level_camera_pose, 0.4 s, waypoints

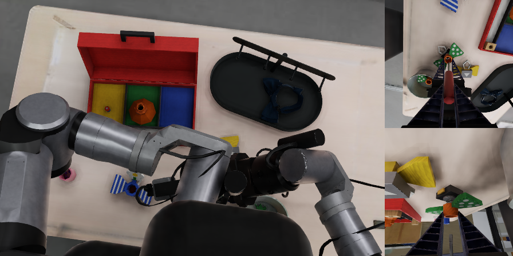R 51 1171 73, -61 79 -8, 14 0 -99, 27. L 40 1040 72, 3 100 1, -16 0 99, 18. Camera 1222, 0 98 18, 100 0 0
R513793268439579492514500401027 L510760268503600501484500599018

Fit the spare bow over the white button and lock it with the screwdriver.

R513795268439579492514501401000 L510762268503600501485500599000
